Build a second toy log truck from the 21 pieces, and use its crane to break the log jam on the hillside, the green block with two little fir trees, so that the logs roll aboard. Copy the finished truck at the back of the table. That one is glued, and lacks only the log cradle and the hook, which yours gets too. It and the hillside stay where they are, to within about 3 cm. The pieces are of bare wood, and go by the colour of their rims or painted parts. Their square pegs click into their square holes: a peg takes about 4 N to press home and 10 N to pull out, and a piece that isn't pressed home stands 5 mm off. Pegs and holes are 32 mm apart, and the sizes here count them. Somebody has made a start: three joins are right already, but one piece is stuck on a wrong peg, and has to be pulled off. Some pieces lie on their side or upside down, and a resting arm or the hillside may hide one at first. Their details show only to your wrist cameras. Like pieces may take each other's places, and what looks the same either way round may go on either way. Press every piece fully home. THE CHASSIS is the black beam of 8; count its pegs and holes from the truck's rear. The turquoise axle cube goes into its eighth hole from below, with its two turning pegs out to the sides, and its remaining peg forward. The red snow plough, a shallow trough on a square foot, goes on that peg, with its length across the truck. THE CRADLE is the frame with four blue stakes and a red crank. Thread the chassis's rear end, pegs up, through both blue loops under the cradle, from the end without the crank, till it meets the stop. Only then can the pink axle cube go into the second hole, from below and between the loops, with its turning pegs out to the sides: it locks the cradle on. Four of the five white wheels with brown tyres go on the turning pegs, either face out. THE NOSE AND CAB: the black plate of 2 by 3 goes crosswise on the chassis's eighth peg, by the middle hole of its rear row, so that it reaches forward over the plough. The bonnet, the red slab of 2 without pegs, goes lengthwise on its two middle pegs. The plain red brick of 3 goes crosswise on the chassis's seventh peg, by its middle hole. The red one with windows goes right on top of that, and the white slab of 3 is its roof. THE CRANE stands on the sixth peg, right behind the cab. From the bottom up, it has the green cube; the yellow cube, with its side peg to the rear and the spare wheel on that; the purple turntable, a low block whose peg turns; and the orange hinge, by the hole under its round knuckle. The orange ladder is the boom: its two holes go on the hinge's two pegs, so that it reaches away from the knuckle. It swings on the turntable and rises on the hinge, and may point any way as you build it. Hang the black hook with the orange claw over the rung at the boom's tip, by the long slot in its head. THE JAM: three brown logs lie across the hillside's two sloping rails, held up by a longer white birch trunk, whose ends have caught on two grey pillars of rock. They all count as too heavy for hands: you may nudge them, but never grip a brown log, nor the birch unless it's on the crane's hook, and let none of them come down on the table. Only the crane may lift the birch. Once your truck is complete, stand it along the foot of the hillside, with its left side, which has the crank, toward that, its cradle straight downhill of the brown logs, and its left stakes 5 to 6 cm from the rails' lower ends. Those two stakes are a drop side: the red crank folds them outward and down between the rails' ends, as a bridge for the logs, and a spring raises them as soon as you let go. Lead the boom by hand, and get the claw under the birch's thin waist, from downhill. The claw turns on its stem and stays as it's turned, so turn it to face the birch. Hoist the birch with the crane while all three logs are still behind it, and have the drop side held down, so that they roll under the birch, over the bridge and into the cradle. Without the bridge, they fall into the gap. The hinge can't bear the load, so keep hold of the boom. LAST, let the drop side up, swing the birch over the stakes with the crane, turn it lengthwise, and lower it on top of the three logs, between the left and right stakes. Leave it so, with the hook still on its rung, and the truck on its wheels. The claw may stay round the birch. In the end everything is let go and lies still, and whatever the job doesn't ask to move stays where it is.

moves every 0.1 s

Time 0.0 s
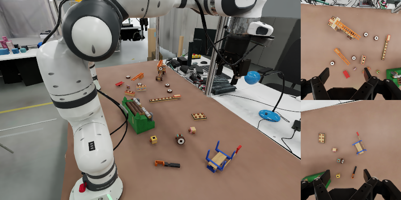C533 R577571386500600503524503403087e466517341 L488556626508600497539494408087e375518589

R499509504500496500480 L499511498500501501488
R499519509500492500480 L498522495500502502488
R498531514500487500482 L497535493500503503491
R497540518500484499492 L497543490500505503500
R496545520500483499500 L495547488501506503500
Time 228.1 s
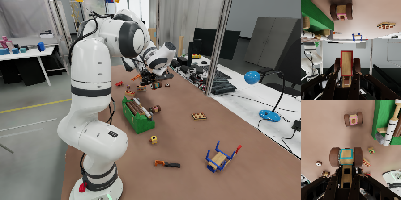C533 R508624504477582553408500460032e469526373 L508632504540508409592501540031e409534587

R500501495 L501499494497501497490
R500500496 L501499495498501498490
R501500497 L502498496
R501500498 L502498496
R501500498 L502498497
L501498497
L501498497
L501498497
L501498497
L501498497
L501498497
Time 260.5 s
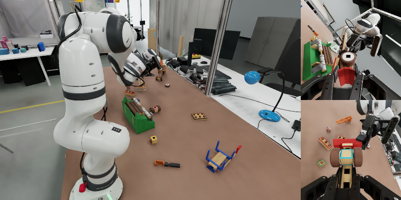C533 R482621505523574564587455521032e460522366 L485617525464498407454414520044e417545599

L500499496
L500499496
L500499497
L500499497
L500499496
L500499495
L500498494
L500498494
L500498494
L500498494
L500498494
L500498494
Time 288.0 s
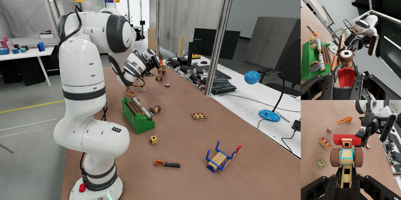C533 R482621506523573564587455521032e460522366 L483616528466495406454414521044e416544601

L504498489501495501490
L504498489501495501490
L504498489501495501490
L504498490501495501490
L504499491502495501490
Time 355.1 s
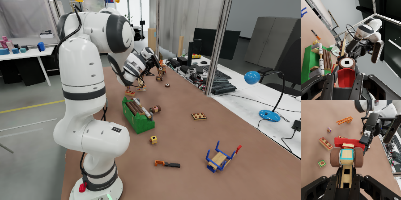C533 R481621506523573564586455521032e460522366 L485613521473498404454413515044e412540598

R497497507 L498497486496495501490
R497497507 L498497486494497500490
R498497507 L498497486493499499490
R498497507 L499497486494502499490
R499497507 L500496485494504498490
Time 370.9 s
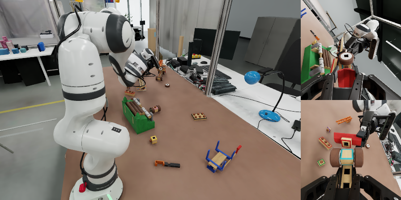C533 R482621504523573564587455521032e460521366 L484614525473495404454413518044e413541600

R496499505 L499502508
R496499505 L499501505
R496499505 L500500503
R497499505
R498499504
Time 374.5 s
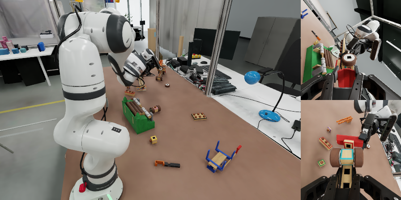C533 R482621505523574564586454522032e460522366 L486616526473495404454413517044e414543601

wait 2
L500499499499496501490
L498498499499493501490
L497497499498488502490
L495495499497484503490
L493493500497484503490
L491491501498485502490
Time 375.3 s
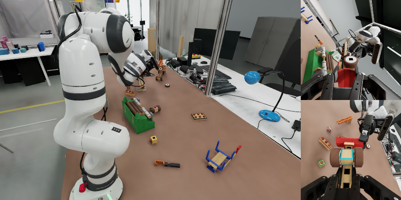C533 R482621505523574564586454522032e460522366 L487616526483492402455412515044e412541601

L491491501499488501490
L492492500499490501490
L494493498500492500490
L496493496500494500490
L497494496500495500490
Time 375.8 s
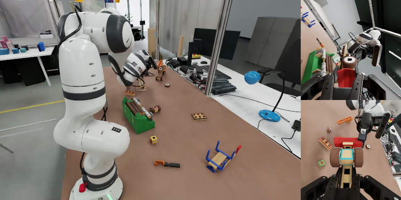C533 R481621506523573564586454522032e460522366 L485615525489491401455412513044e409537600

L497494496500495500490
L498494497500495500490
L498494498500495500490
L498495499500496500490
L498495499500496500490
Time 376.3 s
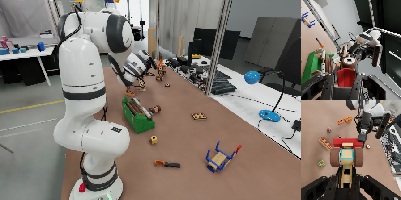C533 R482621506523573564586454522032e460522366 L486615524490491401455412513044e409537600

L498495500500496500490
L498495500500496500490
L498495500500496500490
L498495500500496500490
L498495500500496500490
L497496500500496500490
L497497501
L498498501
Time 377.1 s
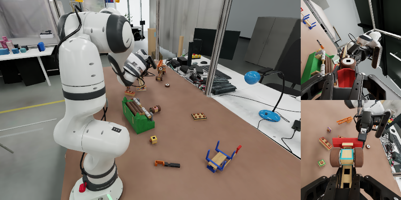C533 R482621506523573564586454522032e460522366 L485614524493490401455412512044e407535599

hold
hold
L500499499
L500499497
L501499496
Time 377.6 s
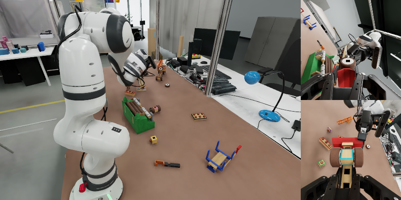C533 R482621506523573564586454522032e460522366 L485614524494490401455412511044e406535599

L501499496
L501499496
L501500496
L501500495
L501500495
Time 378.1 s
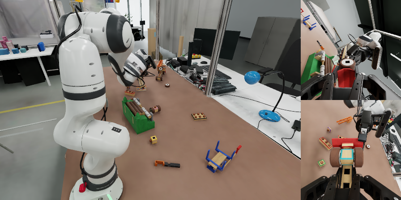C533 R482621505523573564586454522032e460522366 L485613523494490401455412512044e406535599

L501500495
L501500495
L501500496
L500500496
L500500496
L500500496
L500500496
L500500496
L500500497
L500500497
L500500497
L500500497
L500500497
L500500497
L500500498
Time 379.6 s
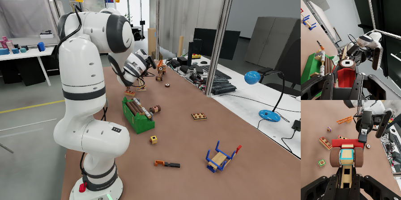C533 R481621505523574564586454522032e460522366 L485613522494490401455412511044e406535598

hold
hold
R499498503 L500499497
R498498504 L500498494
R499498504 L500498494
R498497506501500500490 L499498492500501500490
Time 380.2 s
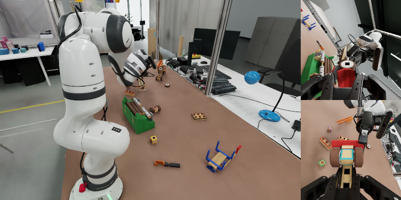C533 R481621505523574564586455522032e460522366 L485613520494491401454412511044e406534598

R497497508501499500490 L499497491
R497496508 L499497492
R496496509 L498497489
R495496511502498500490 L498496487499502500490
R495496511 L498496487
R495496511 L498496487
R495495511 L498496487
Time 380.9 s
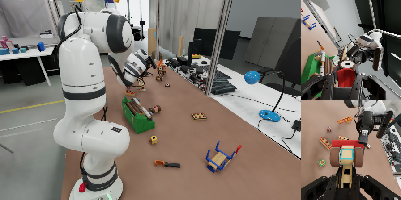C533 R481621505523574564586455522032e460522366 L485613520494491401454412511044e406534598

R495495511 L498496487
R495495511 L498496487
R495495511 L498496487
R495495511 L498496487
R495495511 L498496487
R495495511 L498496487
R495495511 L498496487
R495495511 L498496487
R495495511 L498496487
R495495511 L498496488
R495495511 L498496488
R495495511 L498496488
R498498505 L499498493499502500533
R501501499 L500500499499502500533
L500500500499502500533
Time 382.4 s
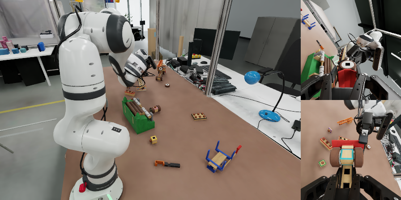C533 R481621505522573565586454522032e460522366 L485613519493491401454412511057e406534597

R502502499 L502500503499501500524
R502502499 L504500510499500500515
R501503500 L505501516499500500505
R500503500 L506502523
R500503500 L506502529
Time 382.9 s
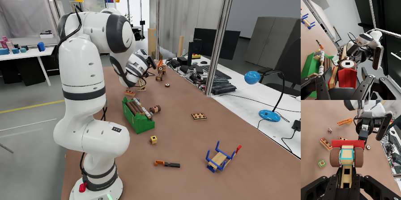C533 R481621505521572566586454522032e460522366 L485613519493491401454412511077e406534597

R501503500 L505503534
R501503500 L503503536
R501503500 L500503534498503500500
R501503500 L499503530498504500500
R501503500 L498504526498504501500
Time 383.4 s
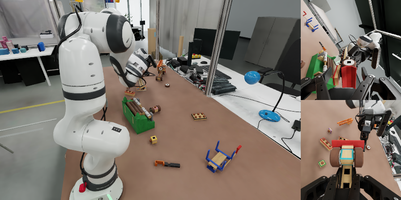C533 R481621505521572566586454522032e460522366 L487613527495492400453412509077e406535599

R501503500 L498504524498504501500
R501502500 L498504523498504501500
L498504523498504501500
L498504524498504501500
L498504522498504501500
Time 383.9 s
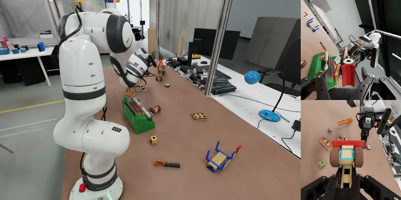C533 R481622505521573565586454522032e461522366 L487614530495492400453412509077e406535600

L498504519498504501500
L497504516498504501500
L497503514498504501500
L496503514498504501500
L497503514498504501500
L497503514498504501500
L497503514498504501500
L497503514498504501500
L496503514498504501500
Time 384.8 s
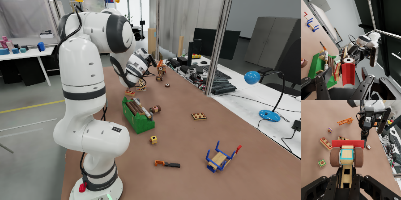C533 R481622505521573565586454522032e461522366 L487614532495492400453412510077e406535601

L498503513498503501500
L500503509
L500501505
L499500503
L499500502
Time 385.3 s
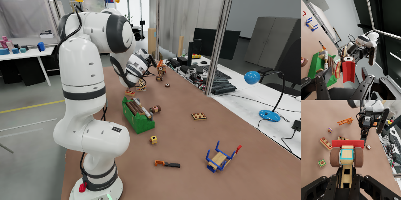C533 R481622505521573565586454522032e461522366 L487615534493490401454412512077e408537603

L498500502
L498500502
L498500502
L498500502
L498500502
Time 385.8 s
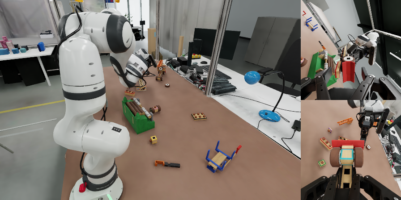C533 R481621505521573565586454523032e461522366 L487615534493490401454412512077e408537603

L499500502
L500500503
L501501502
hold
hold
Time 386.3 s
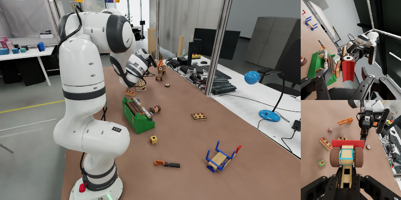C533 R481622505521573565586454523032e461522366 L487615535492490401454412513077e408537603

hold
hold
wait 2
R501499500501503503490 L500499500500500500476
R501498501502507505490 L500499500500500500476
R502497502503512510490 L500500500500500500480
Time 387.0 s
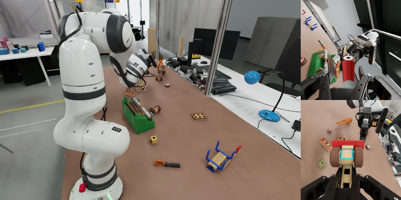C533 R482621505521573565588456520032e461522367 L487615535492490401454412513058e408538603

R503495503504517513490 L499500500500500500490
R503495504504521516490
R503495504504523516490
R502497503503523517490
R501497503503524517490
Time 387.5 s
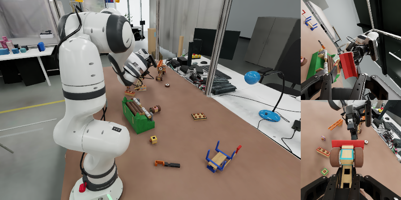C533 R483620507522573565597475496032e460522367 L487615535492490401454412513053e408538603

R502498503503524517490
R501498503503524517490
R501499503503524517490
R501499504503524517490
R501500504503523517490
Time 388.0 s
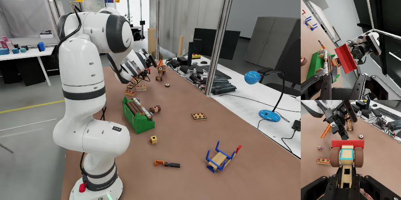C533 R484619508523575562595497469032e460522367 L487615535492490401454412513053e408538603

R501500504502523517490
R501501504502523517490
R500501504502524518490
R500501504502524518490
R500501504502523518490
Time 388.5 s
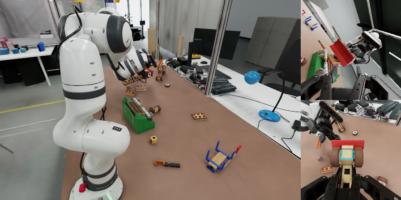C533 R486618509522577560582519445032e460522368 L487615535492490401454412513053e408538603

R499502504502523518490
R499502504502523518490
R499502504501523518490
R499502504501523519490
R499502504501523519490
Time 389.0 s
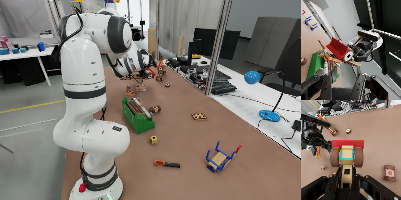C533 R487618511520579557558538428032e459523369 L487615535492490401454412513053e408538603

R499502504501523519490
R499503503501522519490
R499503503501522519490
R500503503501522519490
R500503503501522519490
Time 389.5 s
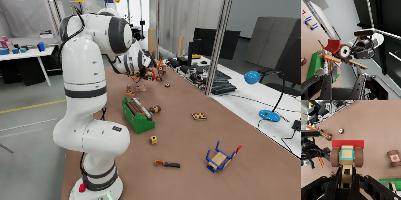C533 R488618512516581556528551418032e460524370 L486615535492490401454412513053e408538603

R500503504501522520490
R500503504501522520490
R500503504500522520490
R499503503500522521490
R499503504500522521490
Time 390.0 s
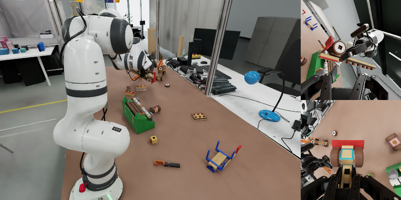C533 R489619514511582556493557418032e460524372 L486615535492490401454412513053e408538603

R498503504500522521490
R498503504500521521490
R497503504500521522490
R497503504500521522490
R497503504499521522490
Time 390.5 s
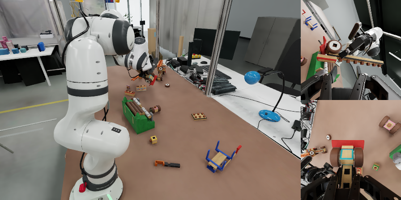C533 R490619515504582556460553426032e461525373 L486615535492490401454412513053e408538603

R496503503499515516490
R495502502498509511490
R494502501498505507490
R494501500498503505490
R494501500498502504490
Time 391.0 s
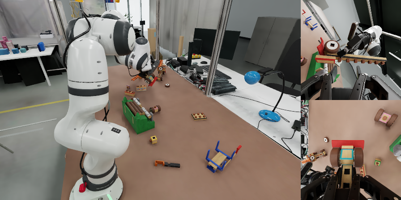C533 R491620516502582557449550430032e462526374 L486615535492490401454412513053e408538603

R494501499498502504490
R494501499498502504490
R494501499498502503490
R494501499498502503490
R494501499498502503490
R494501499498502503490
R494501499498502503490
R494501499498502503490
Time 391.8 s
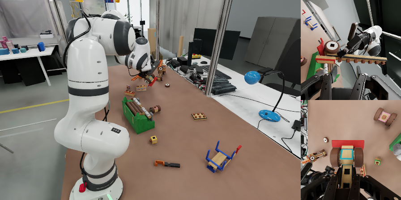C533 R490620516502582557447549430032e462526374 L486615535492490401454412513053e408538603

R495501499498501502490
R497500499
hold
hold
hold
hold
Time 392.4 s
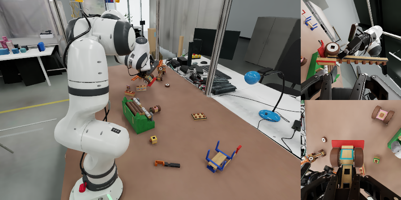C533 R489620516500583556446547430032e462526374 L486615535492490401454412513053e408537603

hold
R502501501500505506490
R502501502501511512490
R502501504501516517490
R502502506502518519490
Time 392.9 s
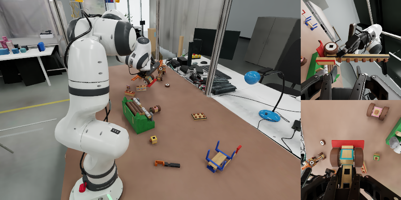C533 R490620516498583556434541437032e463526374 L486615535492490401454412513053e408537603

R501503507502518520490
R501503507503518521490
R501503507503518521490
R501503507502519522490
R501503507502519522490
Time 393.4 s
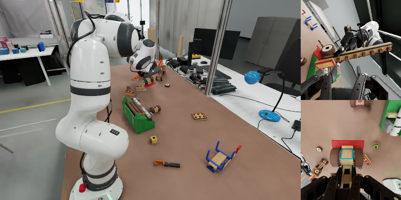C533 R491621517491580559413523455032e464527376 L486615535492490401454412513053e408537603

R501503508502518522490
R501503508502518522490
R502504507502518522490
R502504507502518522490
R502504507502518522490
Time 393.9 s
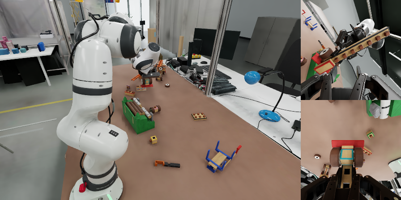C533 R492622519483576563403498476032e466528377 L486615535492490401454412513053e408537603

R502504507503518523490
R503504507503518523490
R503504507502518523490
R504505507502518523490
R503506507502517523490
